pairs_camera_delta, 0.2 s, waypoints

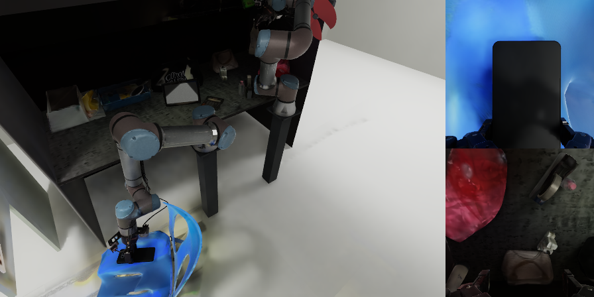R 248 -795 1548, -27 36 89, -83 39 -41, 88. L -443 527 1165, -6 89 45, 12 46 -88, 80. Camera 917, 0 -72 -69

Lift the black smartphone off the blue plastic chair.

L: position x=+2 y=-19 z=-9 rotation rx=+0.0 ry=-0.1 rz=-0.1 grip=-10
